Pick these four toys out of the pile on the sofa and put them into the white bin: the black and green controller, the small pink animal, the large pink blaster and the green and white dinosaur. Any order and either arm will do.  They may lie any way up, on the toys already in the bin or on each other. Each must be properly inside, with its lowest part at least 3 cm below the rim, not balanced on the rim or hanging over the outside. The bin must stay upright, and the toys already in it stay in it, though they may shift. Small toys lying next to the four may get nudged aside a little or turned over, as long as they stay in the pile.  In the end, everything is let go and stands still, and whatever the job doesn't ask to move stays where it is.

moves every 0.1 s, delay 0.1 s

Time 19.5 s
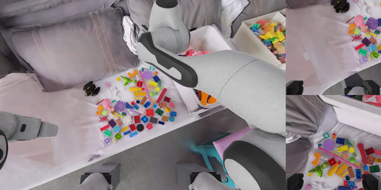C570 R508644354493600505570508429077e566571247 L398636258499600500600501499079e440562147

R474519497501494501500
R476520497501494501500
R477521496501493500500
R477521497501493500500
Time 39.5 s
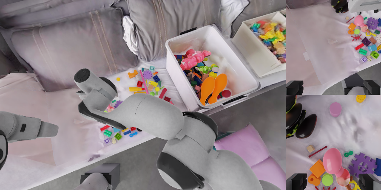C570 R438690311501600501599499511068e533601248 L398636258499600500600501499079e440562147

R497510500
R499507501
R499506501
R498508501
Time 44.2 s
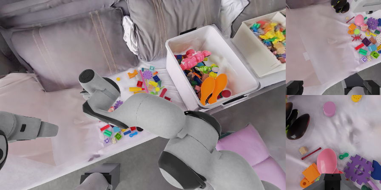C570 R444689313501600501599499510000e535599248 L398636258499600500600501499079e440562147

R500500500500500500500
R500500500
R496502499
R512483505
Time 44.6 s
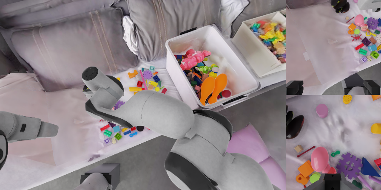C570 R449685314502600502600498509000e538592248 L398636258499600500600501499079e440562147

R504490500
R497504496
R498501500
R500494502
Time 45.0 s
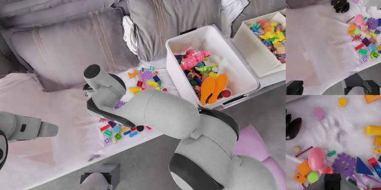C570 R450683314501600501600499509000e540590247 L398636258499600500600501499079e440562147

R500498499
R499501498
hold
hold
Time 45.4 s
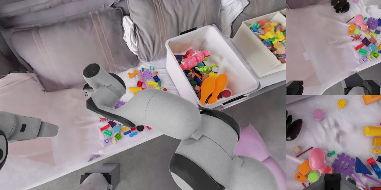C570 R450683314502600501600498510000e540590247 L398636258499600500600501499079e440562147

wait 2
R493506499500501500540
R486513498501501500540
R481517498501501500540
R484515499501500500539
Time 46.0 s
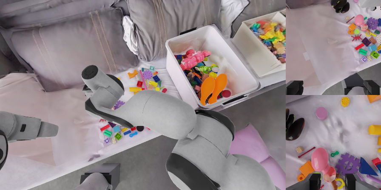C570 R447686313501600502600499509039e538593247 L398636258499600500600501499079e440562147

R489509501501500501524
R495504500501500500510
R495504500
R494505499
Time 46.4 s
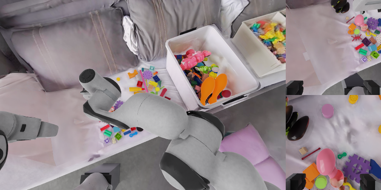C570 R442690312501600503600499509071e535597248 L398636258499600500600501499079e440562147

R493507500
R494506500
R495504500
R495504500501501500500
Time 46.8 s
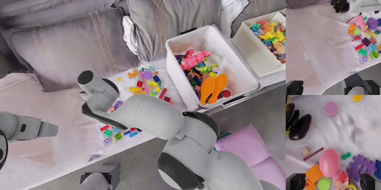C570 R440692312501600503600499509071e533600248 L398636258499600500600501499079e440562147

R496505500
R497503500
hold
hold
